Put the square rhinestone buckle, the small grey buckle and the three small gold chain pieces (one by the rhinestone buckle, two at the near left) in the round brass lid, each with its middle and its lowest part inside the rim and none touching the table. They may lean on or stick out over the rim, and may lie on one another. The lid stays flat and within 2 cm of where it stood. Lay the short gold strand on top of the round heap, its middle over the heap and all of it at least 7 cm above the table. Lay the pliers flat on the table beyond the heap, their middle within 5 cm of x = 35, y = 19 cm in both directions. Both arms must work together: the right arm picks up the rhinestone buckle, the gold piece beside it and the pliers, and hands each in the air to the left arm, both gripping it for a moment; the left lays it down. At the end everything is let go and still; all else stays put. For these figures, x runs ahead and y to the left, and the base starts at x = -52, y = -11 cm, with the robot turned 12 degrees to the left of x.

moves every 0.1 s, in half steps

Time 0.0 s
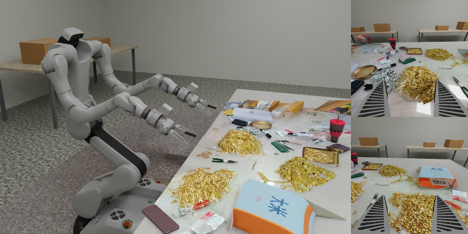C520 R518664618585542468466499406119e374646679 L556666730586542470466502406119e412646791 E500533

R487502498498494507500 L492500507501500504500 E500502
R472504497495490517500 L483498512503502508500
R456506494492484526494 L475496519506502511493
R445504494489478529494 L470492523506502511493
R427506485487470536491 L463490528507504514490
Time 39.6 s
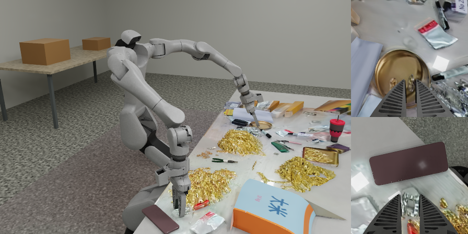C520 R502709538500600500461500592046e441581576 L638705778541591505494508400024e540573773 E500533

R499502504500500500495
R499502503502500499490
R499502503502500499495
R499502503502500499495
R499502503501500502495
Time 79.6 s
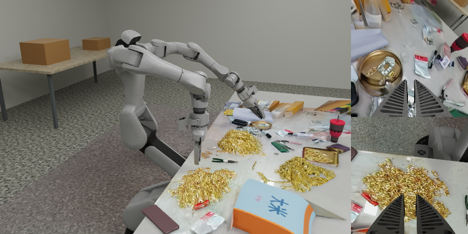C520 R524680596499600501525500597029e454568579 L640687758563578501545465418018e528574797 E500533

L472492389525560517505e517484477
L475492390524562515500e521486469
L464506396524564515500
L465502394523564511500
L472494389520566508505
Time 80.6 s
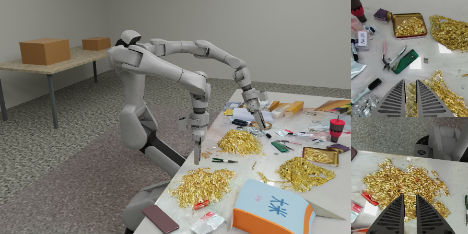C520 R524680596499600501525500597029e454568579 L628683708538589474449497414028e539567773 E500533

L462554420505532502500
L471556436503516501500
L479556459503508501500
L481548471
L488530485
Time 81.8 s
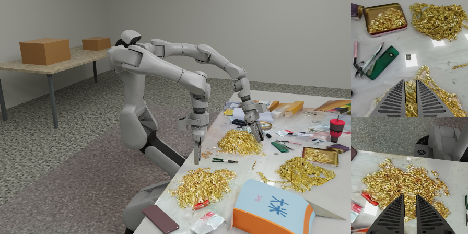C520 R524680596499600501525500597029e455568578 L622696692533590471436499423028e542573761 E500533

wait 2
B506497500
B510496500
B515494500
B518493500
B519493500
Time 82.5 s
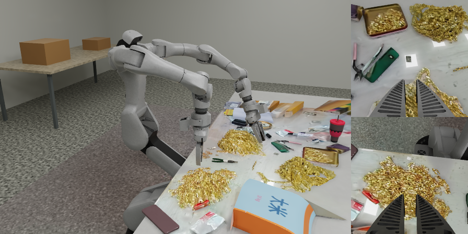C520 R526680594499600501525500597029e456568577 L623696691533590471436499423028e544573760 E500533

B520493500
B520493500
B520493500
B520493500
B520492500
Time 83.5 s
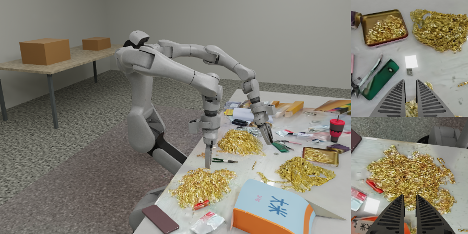C520 R536680587499600501525500597029e467568570 L634696684533590471436499423028e554573753 E500533

B516494500
B511495500
B507497500
hold
hold
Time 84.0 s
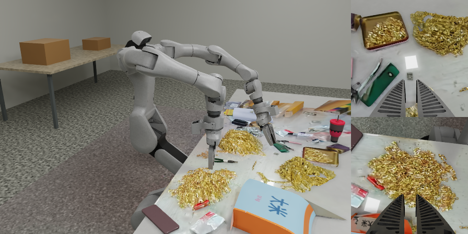C520 R539680585499600501525500597029e469568568 L636696682533590471436499423028e557573750 E500533

hold
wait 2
L514524491
L526546483
L519550476499502503500
L512540479
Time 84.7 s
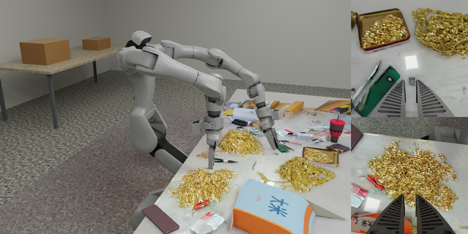C520 R539680585499600501525500597029e469568568 L641703680533590471436499424028e557577742 E500533

L509528484
L507524485
L502518489
L497516491
L498512494
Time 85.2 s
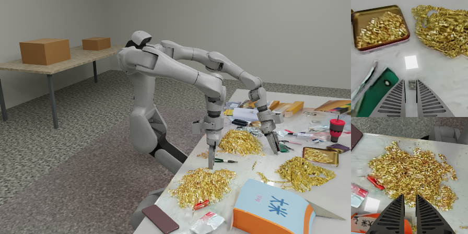C520 R539680585499600501525500597029e469568568 L643707679532590471435499424028e556581736 E500533

L498510494
L498508494
L496508495
L499508496
L499506496
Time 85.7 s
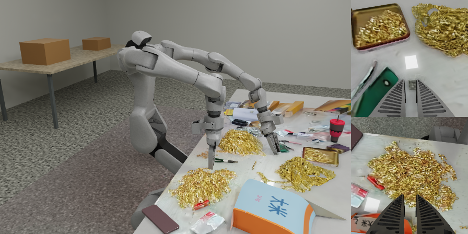C520 R539680585499600501525500597029e470568568 L643708679532590471435499424028e556582735 E500533

L498506494500502500495
L496506495500502500495
L496506495498502501493
L499508496
L497506497498500501485
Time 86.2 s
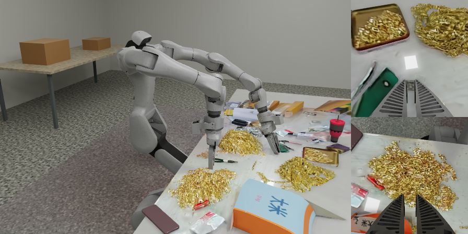C520 R539680585499600501525500597029e469568568 L643708679532590471435499424018e556582735 E500533

L497506497500500500486
L494506496500500500488
L494506496498500501492
L494506496499500503492
L494506496499500503492
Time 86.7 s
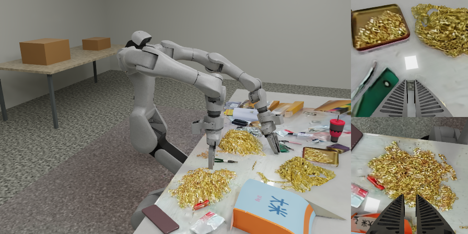C520 R539680585499600501525500597029e469568568 L643708679533590471435499424017e556582735 E500533

L494506496
L494506496
L494506496
L494506496
L494506496
L494506496500500500489
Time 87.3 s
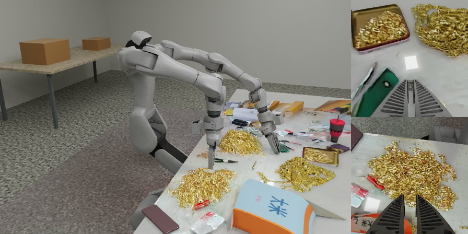C520 R539680585499600501525500597029e469568568 L643708678533590471435499424013e556582734 E500533

L494506496500500500490
L493506498499500503494
L493506498499500503494
L493506498499500503494
L493506498
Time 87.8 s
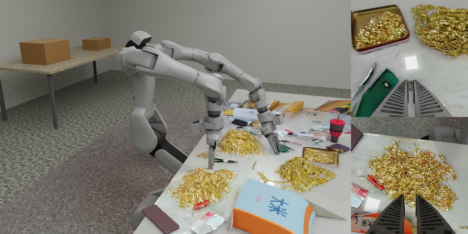C520 R539680585499600501525500597029e469568568 L643708678533590471435499424013e556582735 E500533

L493506498
L494494508501498502506
L495480517501496502500
L499464539499492504500
L508450552499488503500
L510448579501482502500
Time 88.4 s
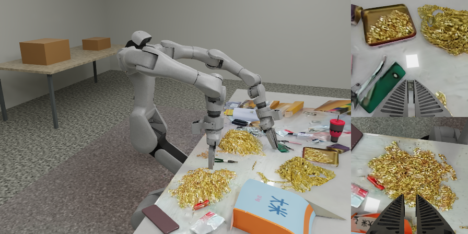C520 R539680585499600501525500597029e469568568 L642703687532591474440498420013e557577744 E500533

L508450597501478502500
L509462611501476502500
L510472615499474503500
L509482618499474503500e481502581
L507488618501474502500e480506577
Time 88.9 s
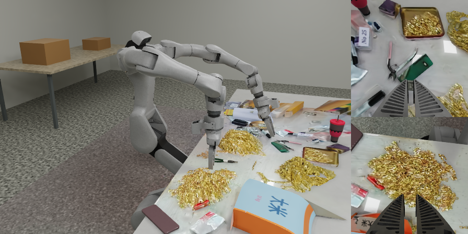C520 R539680585499600501525500597029e469568568 L644694713536591481458498409013e554573764 E500533

L498506628503474503500
L498504623501472502500
L505496617500472500500
L507496616500474500500
L507494616500474500500
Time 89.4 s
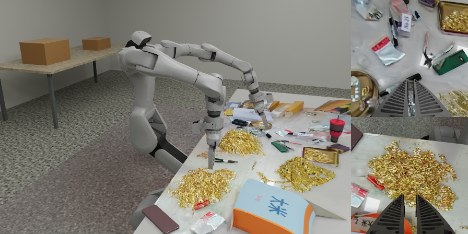C520 R539680585499600501525500597029e469568568 L643695742538592491479499402013e548573778 E500533

L507494618499472498500
L507494618499472498500e471508546
L505494619499472498500
L493512627500474500500
L498512623499474498500
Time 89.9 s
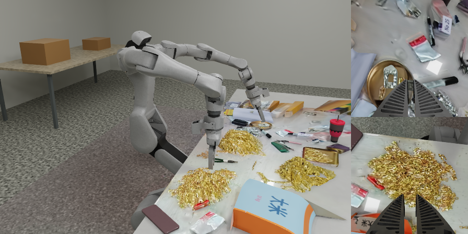C520 R539680585499600501525500597029e469568568 L644694771540592500501499400013e542574787 E500533

L503518613499474496500
L503528605499476496500
L502538586499480498500
L503542569499484498500
L501540540499490498500
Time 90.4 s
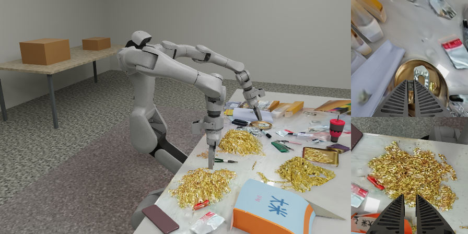C520 R539680585499600501525500597029e469568568 L644701792542591506517499401013e541577789 E500533

L502536525499494498500
L503520508
L503506501
L504500499499500498514
L504500499499500498510
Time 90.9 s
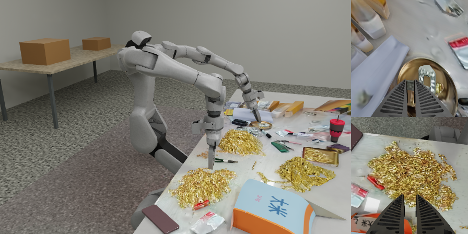C520 R539680585499600501525500597029e469568568 L644705795542590507520499402017e542580788 E500533

L502500499500498500506
L502498499
hold
hold
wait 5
L500484500
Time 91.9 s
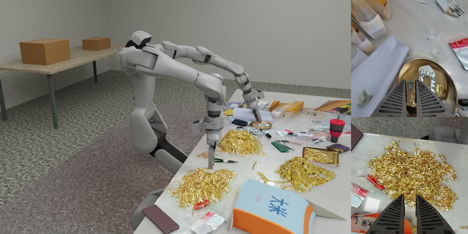C520 R539680585499600501525500597029e469568568 L644705795542590508520499402023e541579788 E500533

L497468499
L495442487498504501500
L491426475500508500500
L485432438502516499500
L475448405503524501500
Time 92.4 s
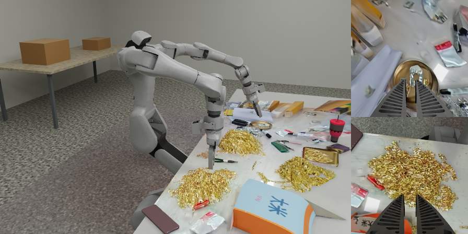C520 R539680585499600501525500597029e469568568 L642692788542591506515500401023e537573793 E500533

L466464376503532501500
L464474366504536499500
L460478361506538498500
L461478363506536498500
L462478361506538498500
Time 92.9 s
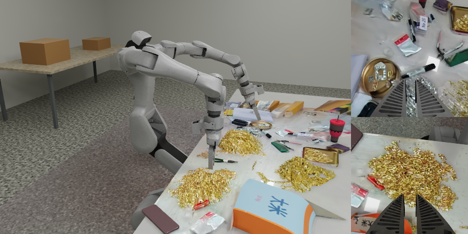C520 R539680585499600501525500597029e469568568 L633686756542591497485503401023e535570795 E500533

L463480356508540497500e518514483
L463482356509542495500e524518477
L444510363511544500500
L449502359512548498500
L458490356513550494500
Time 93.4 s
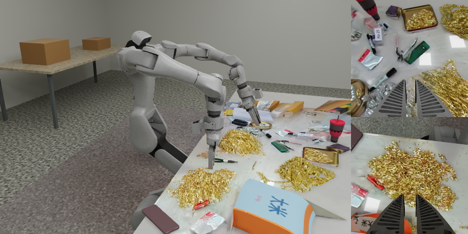C520 R539680585499600501525500597029e469568568 L623681717542590487447513416023e543572786 E500533

L455492353515556495500
L453496353515560495500
L451500354517566494500e543506422
L451504360518568492500
L448512370521570493500
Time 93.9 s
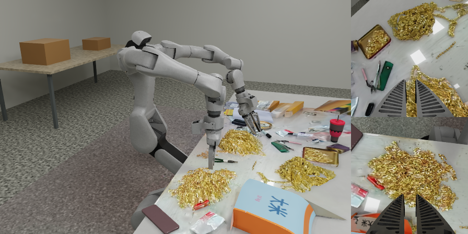C520 R539680585499600501525500597029e469568568 L613681683538590479413527459023e552572768 E500533

L449512378521570493500
L456506380519570489500
L459504383519570487500
L464514385520564495500e506450384
L475524390520558504500
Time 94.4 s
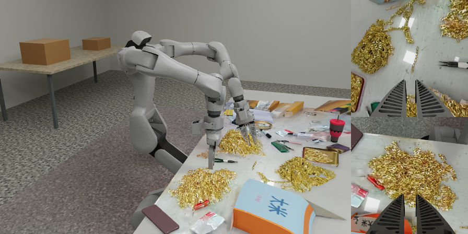C520 R539680585499600501525500597029e469568568 L602688658528593477407532519023e556567743 E500533

L497536412522540514500
L506552437524524521500
L512552460520512521500
L505548471517506518500
L500532487510504509500
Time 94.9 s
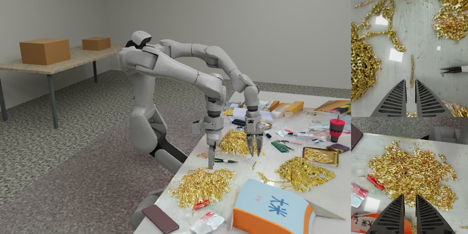C520 R539680585499600501525500597029e469568568 L605698647510599490408513536023e550570712 E500533

L492516490
L496508501
L499506504
L497506503
L497504503
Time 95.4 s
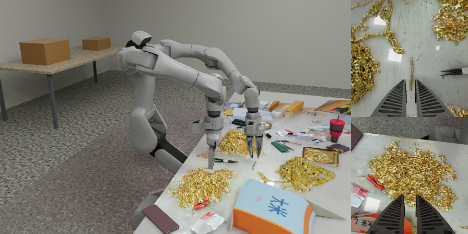C520 R539680585499600501525500597029e469568568 L604699646509599491408512537023e548572710 E500533

L499504503
hold
hold
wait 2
L497510492
L495520487501502502500
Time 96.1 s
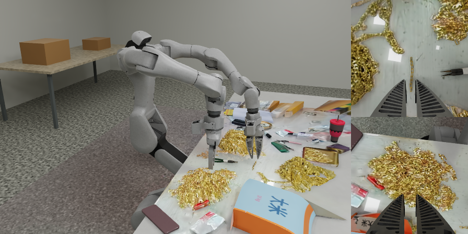C520 R539680585499600501525500597029e469568568 L604700645509599491408512538023e548573708 E500533

L492528484
L494528483503502501500
L494526487
L494522487
L496518495
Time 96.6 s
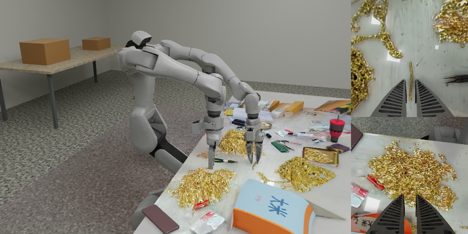C520 R539680585499600501525500597029e469568568 L603706642508599492409511539023e544579702 E500533

L497516499
L500512500
L500508500
L500506500
L500504500
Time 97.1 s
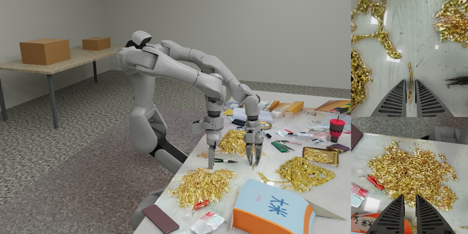C520 R539680585499600501525500597029e469568568 L603708642508599492409511539023e543581701 E500533

L500504500500502500495
L500502500500502500495
L500502500500500500492
L500502500500500500492
L500502500500500500493
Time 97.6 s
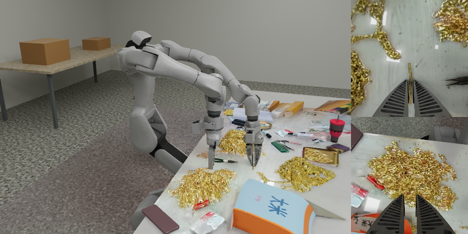C520 R539680585499600501525500597029e469568568 L603708642508599492409511540010e543581701 E500533

L502502499500500500495
L502502499500500500495
L500502500500500500495
L498500501500500500495
L498500501500500500495
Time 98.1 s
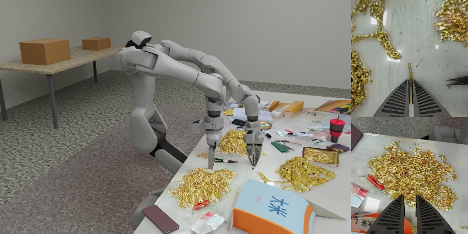C520 R539680585499600501525500597029e469568568 L603709642509599492409511540007e543581701 E500533

L500500500500500500506
L500480500
L500462500
R508500516 L505432502
R513502531 L506414504
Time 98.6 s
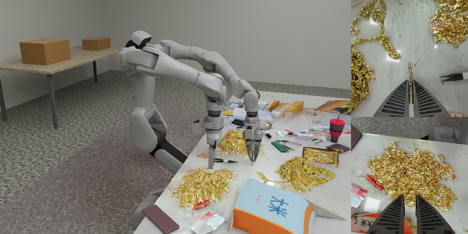C520 R539680587499600501525500597029e471568568 L602701643508599493409510541007e546574706 E500533

R524504551 L505400532
R530506562 L499396559
R538506580 L497422602
R542508591 L492450630e536442653
R549510604 L488474648e524464661
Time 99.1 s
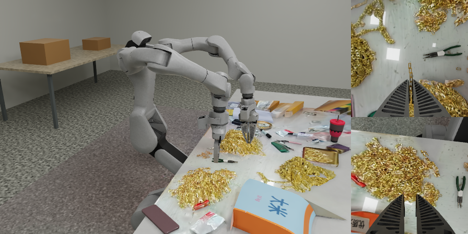C520 R548681605499600501525499597029e482567574 L598684664508599492409510541008e553556732 E500533

R552512613 L489484650
R554512619e577520552 L487488646
R555512621e577526558 L487486640
R548518619 L489486620
R550516618 L492488604
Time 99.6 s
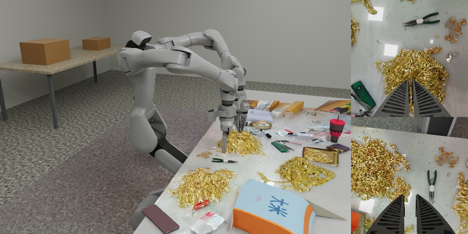C520 R561683634499600501525499597029e500571587 L593683699508599493409510540008e551551763 E500533

R546524609499498498500 L497502575
R541532600 L496518556
R527548571 L499528528e494524532
R517558549 L501530508e502526512
R509556526 L495524504
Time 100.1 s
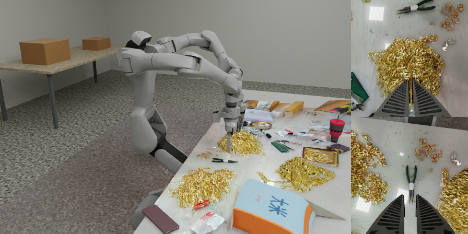C520 R569693651500600500524500597029e510579601 L592688709508599492409511540008e548554773 E500533

R503548514 L499510503
R499528504 L504500501500498500515
R498514501 L504500501500498500515
R501504497 L504500501500500500509
R501504497
